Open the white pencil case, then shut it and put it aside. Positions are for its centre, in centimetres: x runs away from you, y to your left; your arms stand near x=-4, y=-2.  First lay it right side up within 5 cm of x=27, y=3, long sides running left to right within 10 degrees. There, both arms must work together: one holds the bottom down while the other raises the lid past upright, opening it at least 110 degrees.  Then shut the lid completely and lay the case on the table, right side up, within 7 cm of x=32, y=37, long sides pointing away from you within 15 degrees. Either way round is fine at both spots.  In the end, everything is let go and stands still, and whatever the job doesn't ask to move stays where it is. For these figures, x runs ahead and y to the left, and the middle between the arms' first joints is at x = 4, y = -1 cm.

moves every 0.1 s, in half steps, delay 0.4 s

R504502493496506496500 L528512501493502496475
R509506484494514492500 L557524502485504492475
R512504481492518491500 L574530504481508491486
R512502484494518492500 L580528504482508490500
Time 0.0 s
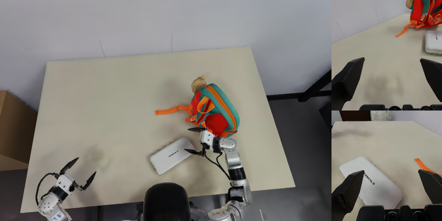C566 R527723316407529523522492597081e575714258 L429712288556519581579516441081e437712219

R512504487491518492500 L580528504482508490500
R513508485491518492500 L579530501482508490500
R512512487493516493500 L580528504482508490500
R512516487494516492500 L582532503480508490500
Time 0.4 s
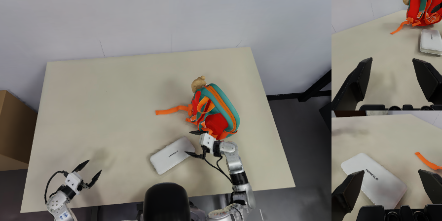C566 R528725313411535529529495596081e577715255 L437716289558524578579509439057e439713216

R512516489494514492500 L579532501480506490500
R514518491494514492500 L581534499478506489500
R515522492494514492500 L582534501479506487500
R515524492493514493500 L579532501481508488500
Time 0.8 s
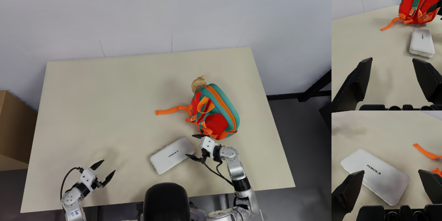C566 R530727310416541535538498593081e579715250 L450721289562530573576499435057e440714214

R514524493494512495500 L581532499479508487500
R514526496495512493500 L582534498478508489500
R514528496495510493500 L579532498480508490500
R510520498497508495500 L558524495485506492500
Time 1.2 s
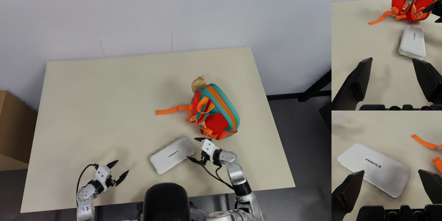C566 R532731309421546540545500589081e580715247 L463727290566535567574487434057e441715215

R507520498497506497500 L546520496488506492500
R507520498497506497500 L544516496488504492500
R507520498497504497500 L544514499490504494500
R507518498 L539512495490504494500
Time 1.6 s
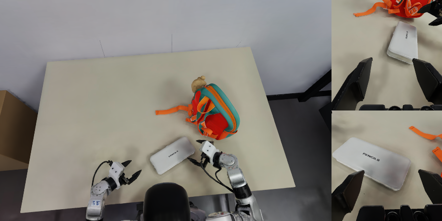C566 R534735308424549543550501587081e580716245 L475732291569539561571477434057e442718218

R507516498498504496500 L534510495493506493500
R507514498 L528508495494504495500
R504512498 L527506497496504496500
R504512498 L525506498496504496500
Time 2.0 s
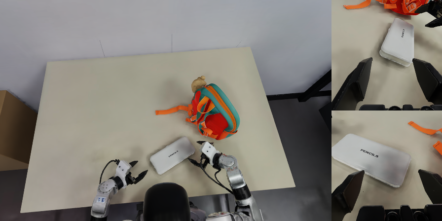C566 R535737308426551544552502585081e580716244 L481735291571541558570471435057e444720221

R504512498499502499500 L527504497497504495500
R504512498 L524504497497504495500
R504508498 L517502496
R504506498 L513500498
